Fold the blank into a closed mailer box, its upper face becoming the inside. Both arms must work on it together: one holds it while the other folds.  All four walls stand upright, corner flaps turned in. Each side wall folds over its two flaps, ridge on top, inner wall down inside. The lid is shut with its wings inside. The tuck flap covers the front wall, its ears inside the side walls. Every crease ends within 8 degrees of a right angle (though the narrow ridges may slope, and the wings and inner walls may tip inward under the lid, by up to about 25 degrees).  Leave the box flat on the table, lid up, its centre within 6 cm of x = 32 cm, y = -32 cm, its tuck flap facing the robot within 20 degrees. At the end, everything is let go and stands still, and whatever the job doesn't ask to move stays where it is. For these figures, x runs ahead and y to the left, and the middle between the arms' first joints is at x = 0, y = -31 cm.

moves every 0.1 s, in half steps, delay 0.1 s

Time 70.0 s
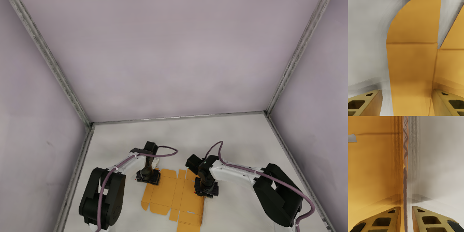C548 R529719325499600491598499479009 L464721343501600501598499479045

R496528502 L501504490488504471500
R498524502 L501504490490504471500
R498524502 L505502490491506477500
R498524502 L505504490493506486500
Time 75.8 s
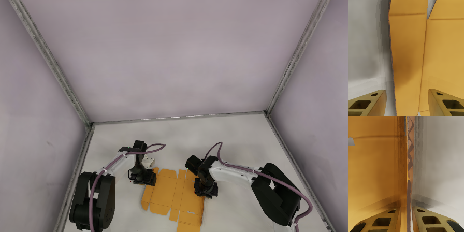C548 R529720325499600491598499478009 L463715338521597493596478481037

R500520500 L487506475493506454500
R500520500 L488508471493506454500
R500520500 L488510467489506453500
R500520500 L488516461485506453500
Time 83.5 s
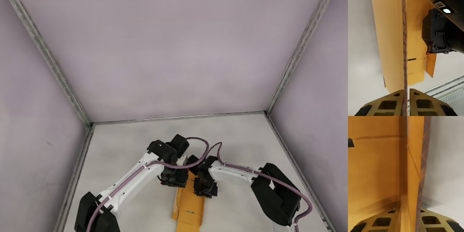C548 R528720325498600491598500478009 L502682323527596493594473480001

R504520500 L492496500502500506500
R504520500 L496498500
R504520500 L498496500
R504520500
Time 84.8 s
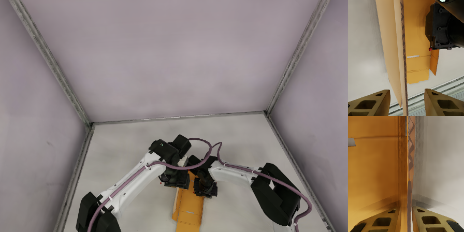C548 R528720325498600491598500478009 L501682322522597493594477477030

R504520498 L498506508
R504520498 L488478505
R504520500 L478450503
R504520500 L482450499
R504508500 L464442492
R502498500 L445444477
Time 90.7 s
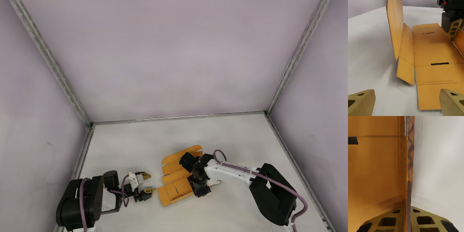C548 R520717329493600496538499408001 L470709338590521538539499408059

R502502498 L515494519502502492475
R502504498 L519492525505502488486
R502504498 L511488527507500490500
R502506498 L506478530510500493500
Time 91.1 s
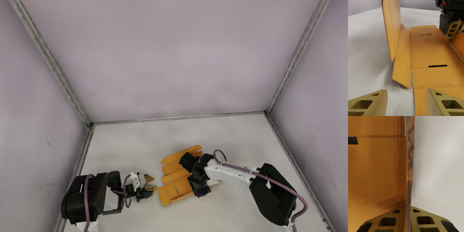C548 R520717329493600496538499408001 L473711339592519536537494407035

R502506498 L506472532514498493500
R502506498 L508476534512500493500
R502506498 L508480532510498493500
R502506500 L508478534512498495500
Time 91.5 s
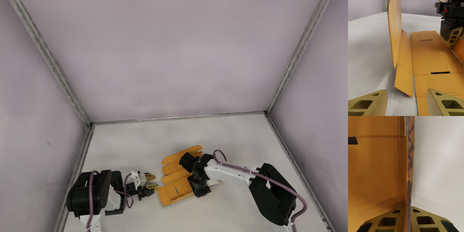C548 R520717329493600496538499408001 L474710341592514536537494407035

R502508500 L506478534512498495500
R500506498 L502482530512498497500
R502506500 L499484524510496499500
R502504498 L497486520508496500500
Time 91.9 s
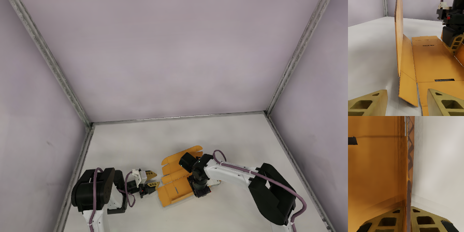C548 R520717329493600496538499408001 L476709343593511535536495407035

R502504498 L497488518508496500500
R502504498 L497490518506496500500
R504504498 L497490516506498500500
R504504496 L497494516
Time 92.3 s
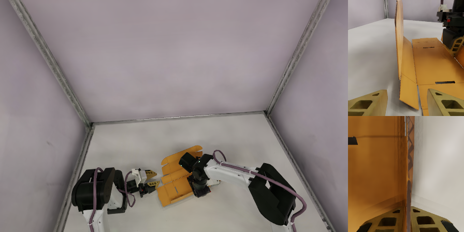C548 R520717329493600496538499408001 L475708343593510536536496407035

R504504496 L499498512
L500500506
hold
hold
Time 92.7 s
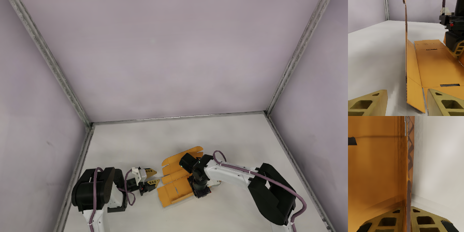C548 R520718329493600496538499408001 L475707345593509536536498407035

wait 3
R500504500 L519502511
R500510500 L539502518
R500514500 L551500523
R500516500 L545498524
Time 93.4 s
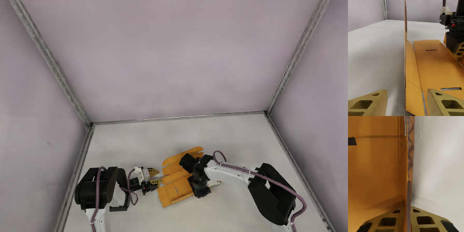C548 R520718328493600496538499408001 L480708346593509534535498406035

R500516502 L533496526502494500500
R498512502 L515496521502492500500
R498510502 L513496519502492500500
R498512502 L511496517502494500500
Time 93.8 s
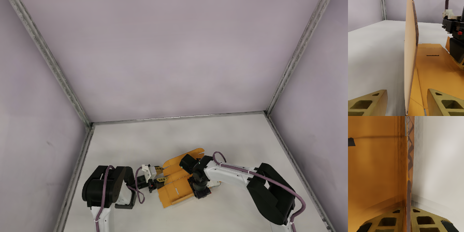C548 R521720328493600496538498408001 L486708348593510535535498406035

R498514502 L515498517
R498514502 L515498515
R498516502 L513498513
R500518502 L513496513
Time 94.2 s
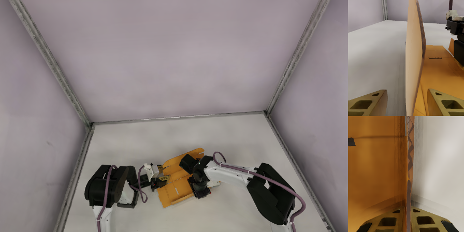C548 R520720328493600496538499408001 L488708349593510535536498407035

R500518502 L511496513
R500518502 L507496510
R502518502 L502498508
R502516502 L498498506
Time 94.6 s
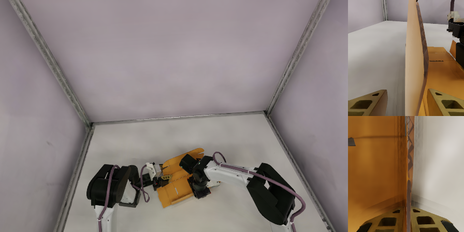C548 R520720328492600496538499408001 L491707350593510536536498407035

R502516502 L498498506
R502516500 L498498506
R504516500 L498498506
R504516500
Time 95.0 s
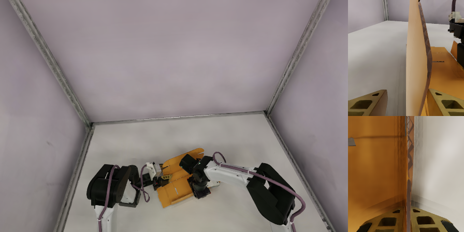C548 R520720328492600496538499408001 L490707351593510536537498407035

R504516500
R504516500
R504516500
R504516500
R504516500
R504516500
R504516500 L500500498506498502481
R504516500 L500500496510498505481
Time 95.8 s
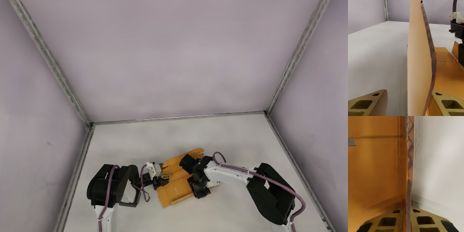C548 R520720328492600496538499408001 L490707351593510537537498407035

R504516500 L500500496510498505474
R504516500 L502502492508500504483
R504516500 L503502490506500504500
R504516500 L502502492
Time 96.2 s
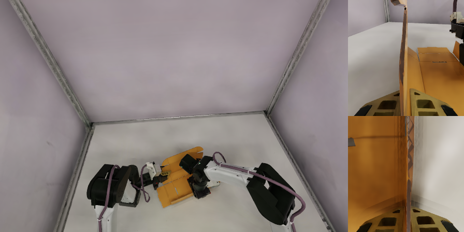C548 R520720328492600496538499408001 L490707351592509537537501407001

R504516500 L503500488502500502500
R504516500 L505496486
R504516500 L507494480496500500500
R504516500 L507490478492500498500
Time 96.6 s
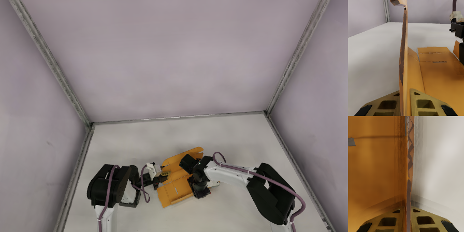C548 R520720328492600496538499408001 L490707351592509538537502407001

R504516500 L509488474488502497500
R504516500 L510486470482502495500
R504516500 L510488470482504495500
R504516500 L512490471482504495500
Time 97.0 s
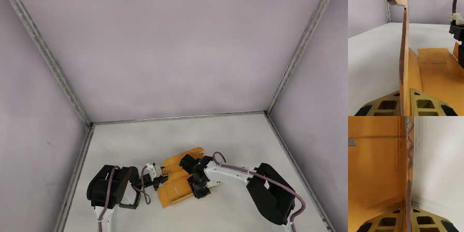C548 R520720328492600496538499408001 L491706350592509539539501408001

R504516500 L512494469480504493500
R504516500 L512496467480504493500
R504516500 L512496465478504493500
R504516500 L512500467480506495500
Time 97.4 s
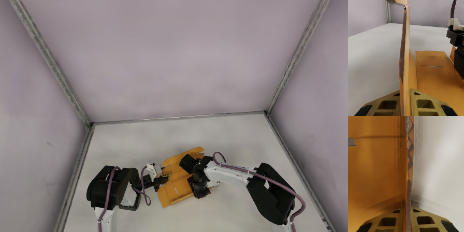C548 R520720328492600496538499408001 L491705349591508540540497408001

R504516500 L512502471480506497500
R504516500 L509504474482506497500
R504516500 L509504474484506499500
R504516500 L509504474486506499500
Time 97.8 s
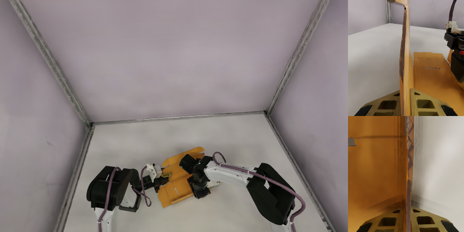C548 R520720328492600496538499408001 L492704348591508540540494409001

R504516500 L509504474486506499500
R504516500 L507506480488506499514
R504516500 L503508486490506499508
R504516500 L502506492492506500505
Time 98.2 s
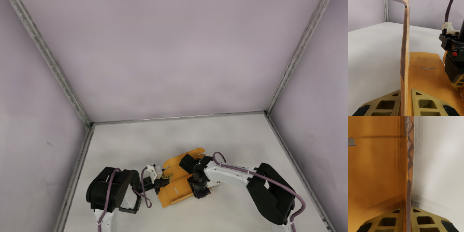C548 R520720328492600496538499408001 L493705345592509538539489409007

R504516500 L500494500
R504516500 L500490504
R504516500 L498486506508500498500
R504516500 L498486506508500498500
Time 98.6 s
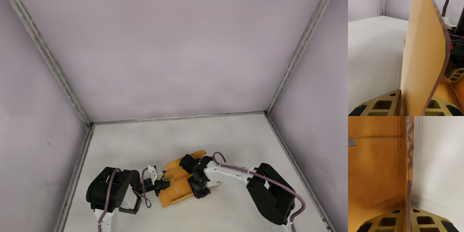C548 R520720328492600496538499408001 L493707344593511536537485409008

R504516500 L498488508508500498509
R504516500 L498488506508500500509
R504516500 L498488508508498500505
R504516500 L500488508508498500500
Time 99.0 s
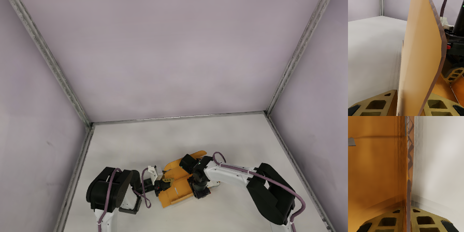C548 R520720328492600496538499408001 L493707343593511535536485408016

R504516500 L500492508506498500500
R504516500 L500496508
R504516500 L498496506
R504516500 L498498504
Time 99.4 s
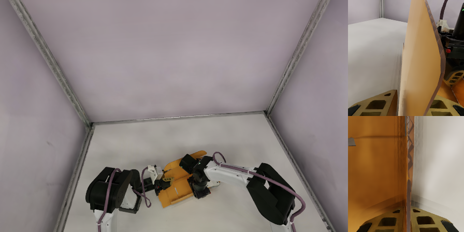C548 R520720328492600496538499408001 L493705344593510535536486408016

R504516500
R504516500
R504516500
R504516500
R504516500
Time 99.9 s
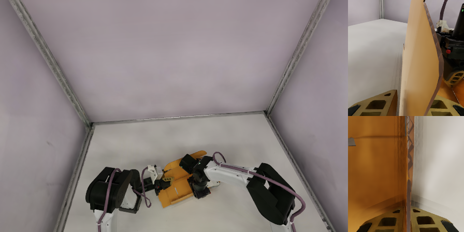C548 R520720328492600496538499408001 L493705344593510535536487408016

R504516500
R504516500
R504516500
R504516500
R504516500
R504516500
R504516500 L496500498500500500514
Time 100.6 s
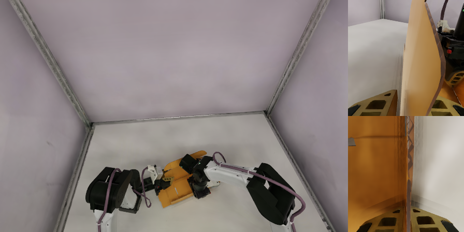C548 R520720328492600496538499408001 L493705344593510536537488408016

R504516500 L492502496500500500514
R504516500 L473502487500500500508
R504516500 L451502477
R504516500 L436504466
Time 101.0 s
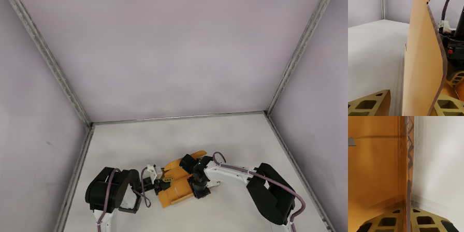C548 R520720328492600496538499408001 L493705345593510536537489408029

R504516500 L436504458498506498500
R504516500 L444504453498510498500
R504516500 L447504449498512498500
R504516500 L444508453491504512540
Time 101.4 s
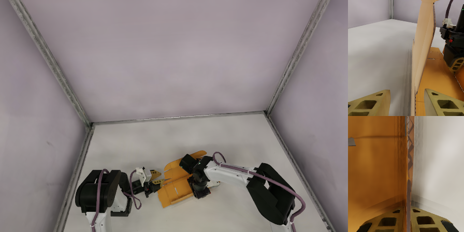C548 R520720328492600496538499408001 L480705343591510541542489410029

R504516500 L440516459485498523540
R504516500 L453528449474490531540
R504516500 L464556434462486534525
R504516500 L493584415450480533516
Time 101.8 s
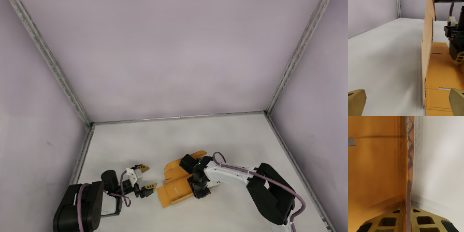C548 R520720328492600496538499408001 L470699341586517547548501412084

R504516500 L511590408448476535500
R504516500 L521582411452476535500
R504516500 L524570425460478534500
R504516500 L513564441464476528500
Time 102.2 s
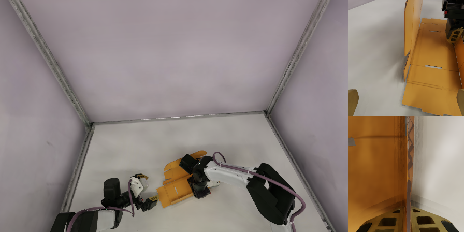C548 R520720328492600496538499408001 L472704331576538553557501418092

R504516500 L500560456465480518500
R504516500 L496556460465480514500
R504516500 L498550462469482512500
R504516500 L504544456471486512500
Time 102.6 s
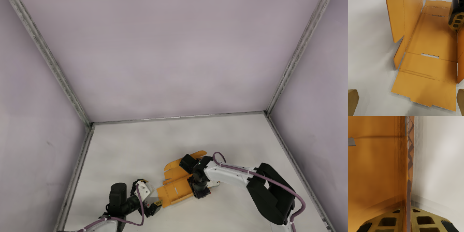C548 R520720328492600496538499408001 L473707327567549556563503423092

R504516500 L502544456473488511500
R504516500 L500544460473486511500
R504516500 L500546458473488511500
R504516500 L502544458473488511500
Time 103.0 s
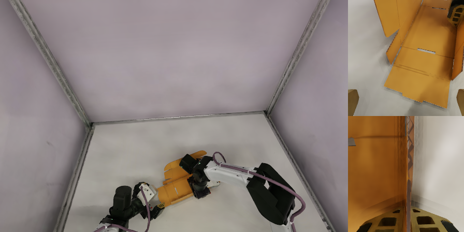C548 R520720328492600496538499408001 L475708324561554557566504425092

R504516500 L496540466476490507500
R504516500 L494538470478492505500
R504516500 L491538473478492503500
R504516500 L495536474480496501500
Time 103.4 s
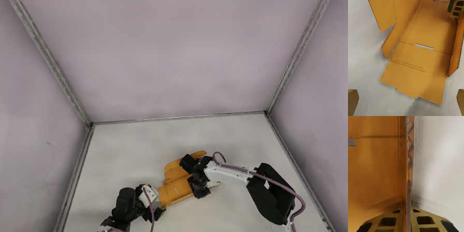C548 R520720328492600496538499408001 L475709322557558558569505427092

R504516500 L497532474482498501500
R504516500 L499530474484498499500
R504516500 L499526476484500499500
R504516500 L501518484490500499500
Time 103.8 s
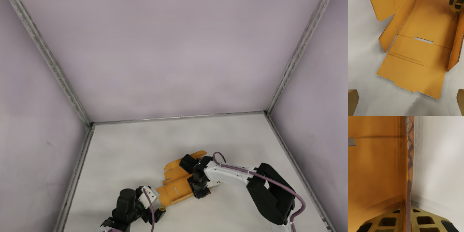C548 R520720328492600496538499408001 L475712320556561556570502428092

R504516500 L500510494494500500500
R504516500 L502504496
R504516500 L502504498
R504516500
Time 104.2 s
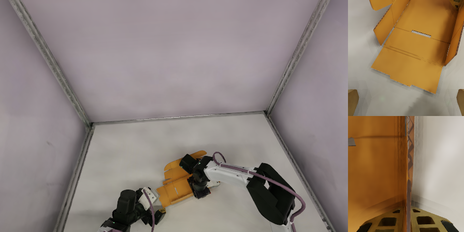C548 R520720328492600496538499408001 L475713319556562555570499429092

R504516500
R504516500
R504516500
R504516500
R504516500 L524504509
R504516500 L547512519
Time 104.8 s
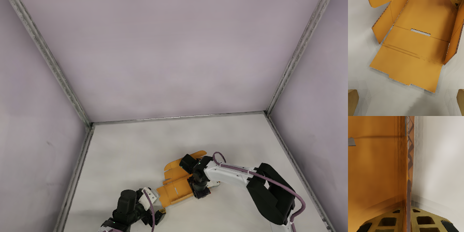C548 R520720328492600496538499408001 L475714319556563553570498428092

R504516500 L566512534
R504516500 L569494556512492497500
R504516500 L546478573516488495500
R504516500 L518478569514488495500
